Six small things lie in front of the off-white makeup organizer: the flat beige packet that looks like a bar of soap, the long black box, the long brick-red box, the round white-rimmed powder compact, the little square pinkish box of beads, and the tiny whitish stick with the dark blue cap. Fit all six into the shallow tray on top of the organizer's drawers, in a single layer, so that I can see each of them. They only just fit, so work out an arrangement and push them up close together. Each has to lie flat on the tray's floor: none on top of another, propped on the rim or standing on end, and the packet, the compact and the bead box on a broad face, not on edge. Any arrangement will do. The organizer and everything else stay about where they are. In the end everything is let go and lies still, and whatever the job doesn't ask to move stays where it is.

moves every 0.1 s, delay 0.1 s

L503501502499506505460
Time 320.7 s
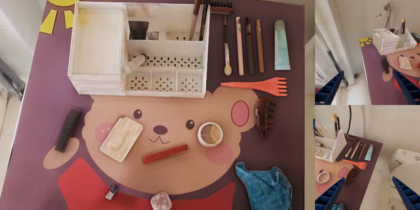C572 R578661298479559578596497528101e583647186 L423662272527528592596500472101e433626152

L506502504497511510460
L507502506497513512460
L508502507497514512466e461490509
L508502507497514511478e460490512
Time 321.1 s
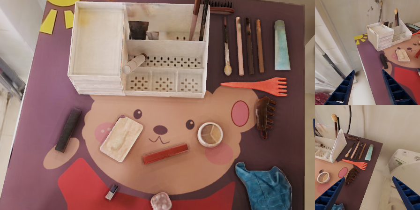C572 R578661298479559578596497528101e583647186 L425664274537537585589512457043e423625154

L509502506497514511492
L509502506497514512500
L508501506497514512500
L507501506497514512500
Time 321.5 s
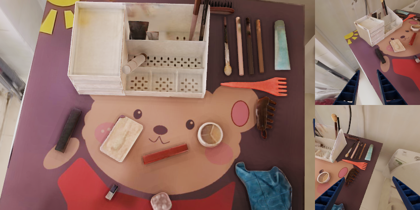C572 R578661298479559578596497528101e583647186 L428665276545548575576522440035e409621160

L507502506497514512500
L508501506497514512500
L508501506497514512500
L508502506497515512500
